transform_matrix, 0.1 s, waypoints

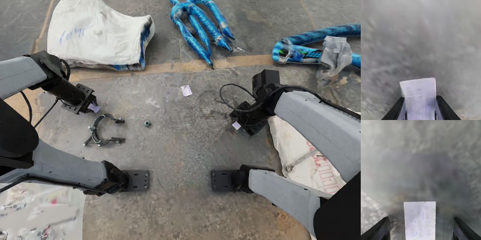R 208 -233 15, 4 1 -100, -75 -66 -4, 58. L 279 358 13, 1 0 -100, 92 -40 1, 27. Camera 57 -4 546, 30 0 -95, 0 -100 0
right matrix: 0.658 -0.752 0.038 0.208 -0.753 -0.658 0.009 -0.233 0.018 -0.035 -0.999 0.015; gripper: 0.058
left matrix: 0.401 0.916 0.011 0.279 0.916 -0.401 0.001 0.358 0.006 0.010 -1.000 0.013; gripper: 0.027

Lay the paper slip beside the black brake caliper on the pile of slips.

right matrix: 0.661 -0.750 0.030 0.207 -0.750 -0.661 0.023 -0.232 0.003 -0.038 -0.999 0.010; gripper: 0.059
left matrix: 0.403 0.915 0.010 0.275 0.915 -0.403 -0.007 0.356 -0.003 0.012 -1.000 0.014; gripper: 0.000
